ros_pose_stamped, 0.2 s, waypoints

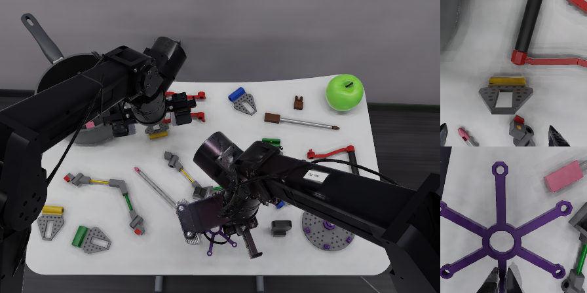R 223 -42 77, -6 15 -99, 95 32 -1, 5. L 418 108 79, 16 4 -99, 23 -97 0, 72. Camera 19 -13 841, 42 -2 -91, 0 -100 2
right_pose: {position: {x: 0.2226, y: -0.0421, z: 0.0773}, orientation: {x: -0.580, y: -0.811, z: -0.042, w: 0.067}}
right_gripper: {position: 0.0050}
left_pose: {position: {x: 0.4181, y: 0.1075, z: 0.0794}, orientation: {x: -0.990, y: -0.117, z: -0.082, w: 0.012}}
left_gripper: {position: 0.0722}

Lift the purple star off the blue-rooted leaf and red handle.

right_pose: {position: {x: 0.2105, y: -0.0191, z: 0.0576}, orientation: {x: -0.510, y: -0.855, z: -0.043, w: 0.081}}
right_gripper: {position: 0.0000}
left_pose: {position: {x: 0.4181, y: 0.1077, z: 0.0793}, orientation: {x: -0.990, y: -0.117, z: -0.082, w: 0.012}}
left_gripper: {position: 0.0718}
